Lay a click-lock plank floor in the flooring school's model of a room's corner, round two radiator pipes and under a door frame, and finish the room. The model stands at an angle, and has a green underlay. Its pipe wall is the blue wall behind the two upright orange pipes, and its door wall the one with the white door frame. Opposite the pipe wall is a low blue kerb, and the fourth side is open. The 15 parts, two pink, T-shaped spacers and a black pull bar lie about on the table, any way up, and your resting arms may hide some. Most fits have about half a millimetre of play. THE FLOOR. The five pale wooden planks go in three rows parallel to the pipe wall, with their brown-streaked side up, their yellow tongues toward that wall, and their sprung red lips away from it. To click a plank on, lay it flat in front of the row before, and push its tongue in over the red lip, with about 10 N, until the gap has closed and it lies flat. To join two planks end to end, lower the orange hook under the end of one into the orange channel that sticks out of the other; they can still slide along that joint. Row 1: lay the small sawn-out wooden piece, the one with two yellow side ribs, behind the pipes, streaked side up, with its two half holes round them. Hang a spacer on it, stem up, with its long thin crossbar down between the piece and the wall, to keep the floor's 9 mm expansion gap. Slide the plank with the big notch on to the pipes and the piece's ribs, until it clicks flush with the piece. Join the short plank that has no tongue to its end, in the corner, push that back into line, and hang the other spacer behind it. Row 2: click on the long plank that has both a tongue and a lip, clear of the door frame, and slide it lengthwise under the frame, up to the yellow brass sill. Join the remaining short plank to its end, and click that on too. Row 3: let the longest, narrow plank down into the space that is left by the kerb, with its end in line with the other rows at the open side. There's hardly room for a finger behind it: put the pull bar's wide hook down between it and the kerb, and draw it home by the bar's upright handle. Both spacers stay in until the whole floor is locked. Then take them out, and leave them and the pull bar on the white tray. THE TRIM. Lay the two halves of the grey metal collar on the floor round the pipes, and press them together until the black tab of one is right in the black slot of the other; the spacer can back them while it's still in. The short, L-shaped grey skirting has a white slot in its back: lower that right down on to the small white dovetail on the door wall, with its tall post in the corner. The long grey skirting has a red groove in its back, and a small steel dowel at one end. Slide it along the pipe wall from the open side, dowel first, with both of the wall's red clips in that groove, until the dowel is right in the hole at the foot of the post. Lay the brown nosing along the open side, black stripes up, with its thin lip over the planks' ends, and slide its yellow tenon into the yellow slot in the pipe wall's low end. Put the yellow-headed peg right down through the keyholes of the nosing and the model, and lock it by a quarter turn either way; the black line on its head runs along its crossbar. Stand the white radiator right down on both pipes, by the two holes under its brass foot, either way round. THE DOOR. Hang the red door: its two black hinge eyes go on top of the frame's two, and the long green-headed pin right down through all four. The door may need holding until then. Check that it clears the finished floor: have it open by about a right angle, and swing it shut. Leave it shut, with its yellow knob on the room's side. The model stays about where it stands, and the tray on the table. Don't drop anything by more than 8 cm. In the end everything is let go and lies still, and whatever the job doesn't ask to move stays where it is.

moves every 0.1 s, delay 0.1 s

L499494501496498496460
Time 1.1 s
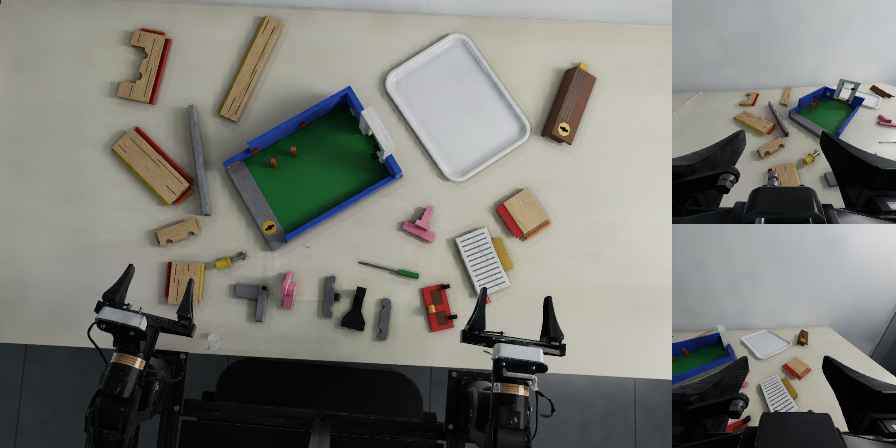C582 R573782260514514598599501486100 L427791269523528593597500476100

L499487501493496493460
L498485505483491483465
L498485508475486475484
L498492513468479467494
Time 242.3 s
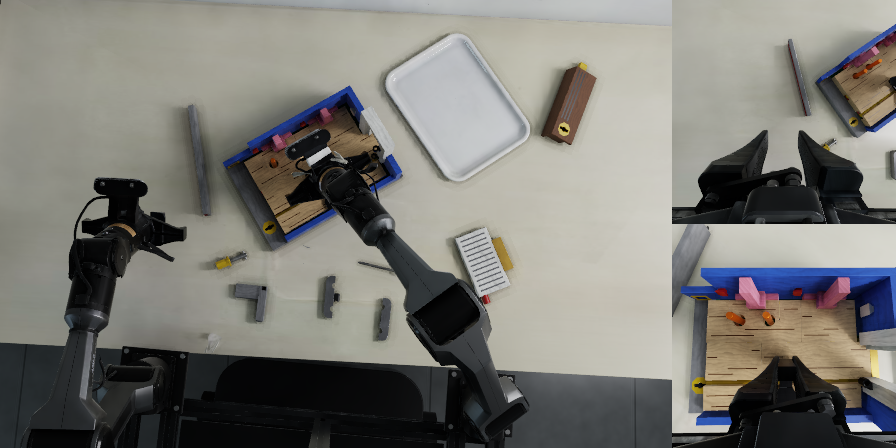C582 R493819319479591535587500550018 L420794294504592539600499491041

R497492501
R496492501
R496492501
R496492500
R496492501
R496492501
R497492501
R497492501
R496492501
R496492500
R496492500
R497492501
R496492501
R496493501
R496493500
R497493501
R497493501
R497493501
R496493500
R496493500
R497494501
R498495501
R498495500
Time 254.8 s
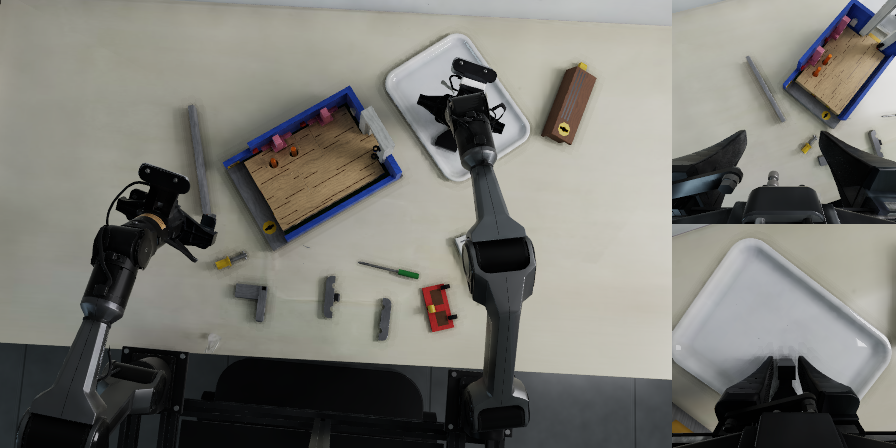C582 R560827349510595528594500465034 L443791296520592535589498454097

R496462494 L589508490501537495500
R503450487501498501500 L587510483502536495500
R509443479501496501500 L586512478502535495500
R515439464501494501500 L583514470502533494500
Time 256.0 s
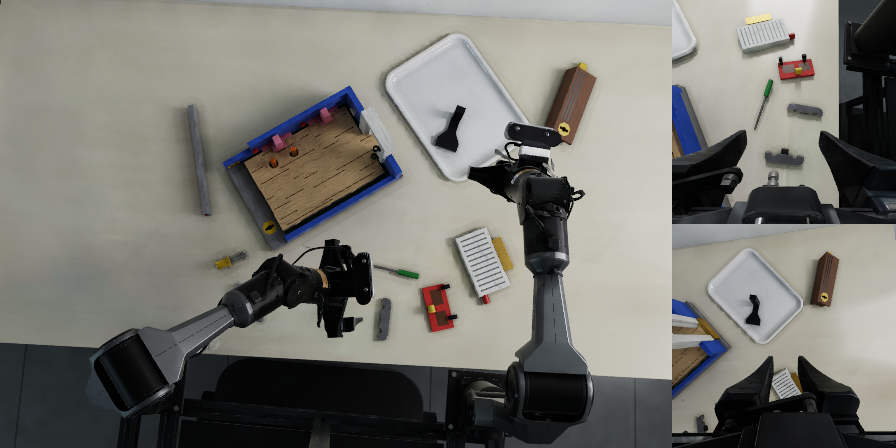C582 R575786304506593535598501482034 L513812259550586496498497400097

R502511441503492500500 L527523470502512498500
R500517456503494500500 L519520481502507498500
R499520466503495500500 L514516489501504499500
R498518480503497500500 L509509495
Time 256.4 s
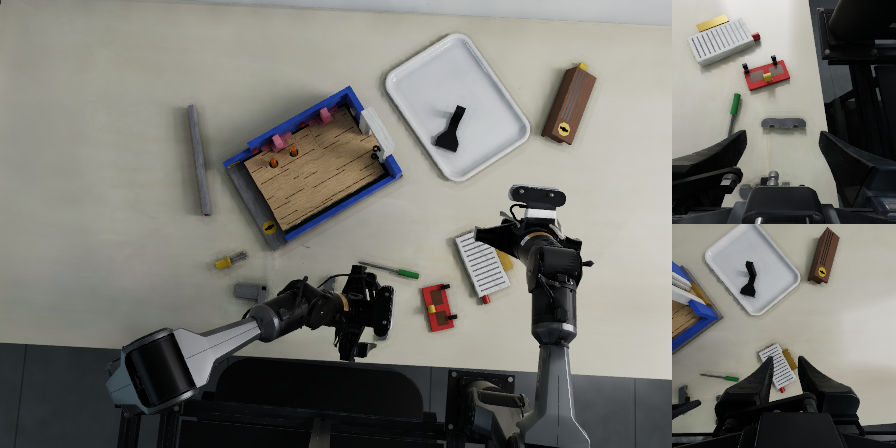C582 R577790287504593537599500488034 L518818251551586492486499401097

R498514489 L505505498
R497507497 L504501499
R498502500 L504500499
R497499500 L504500499
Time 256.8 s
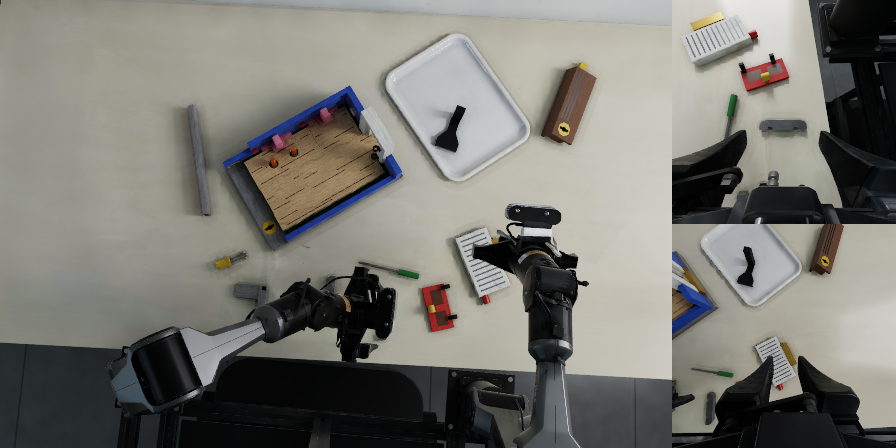C582 R577795283504592539599500490034 L519820250550586493486500401097

R497499500 L504500499
R497500500 L504500499
R497500500 L504500499
R497500499 L503500499
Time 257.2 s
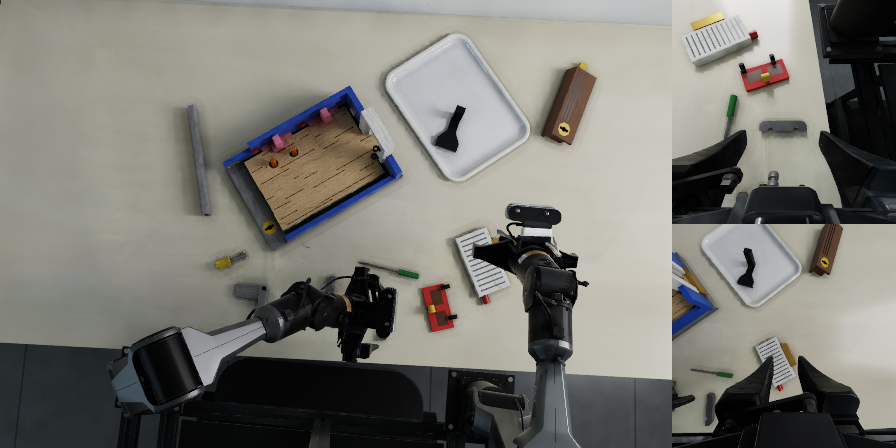C582 R577795283504592539599500490034 L519820250551586492486499401097

R497500499
R497500499
R497500500
R497500500
R498500500
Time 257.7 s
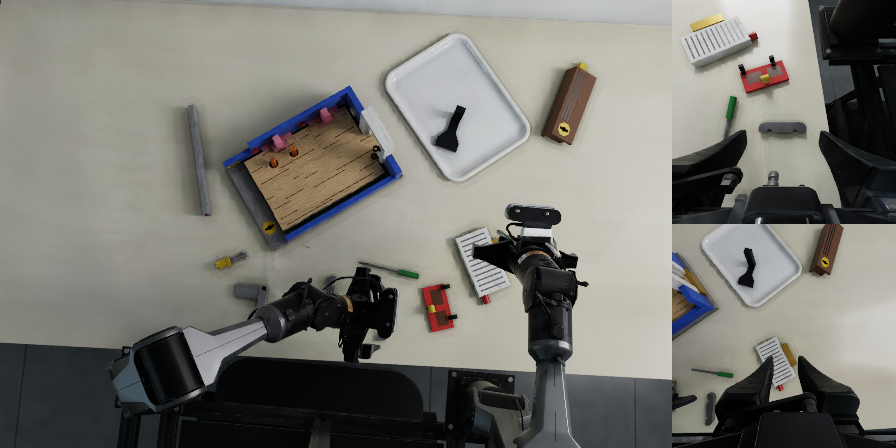C582 R576795283504592540599500490034 L520820250551586492486499401097

R498500499
R498500500 L502507500
L505513500500499499500
L505516499
L504515499500498500500
